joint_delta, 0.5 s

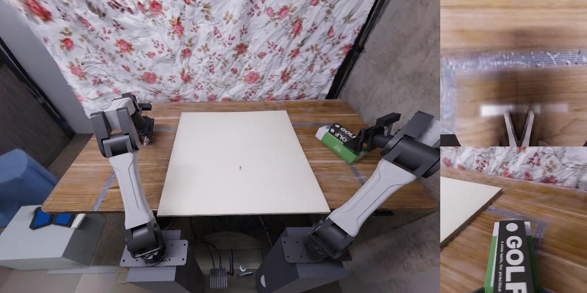R joints -52 126 91 -25 -65 -57, 402 -544 68, 85 38 -37, 41 -91 -1, 67. L joints 19 140 121 -50 6 17, 497 410 14, 37 1 -93, 0 -100 -1, 49. Camera -149 37 634, 69 0 -72, -2 -100 -2

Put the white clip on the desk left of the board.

R500500499512501502501 L497502476512497500501
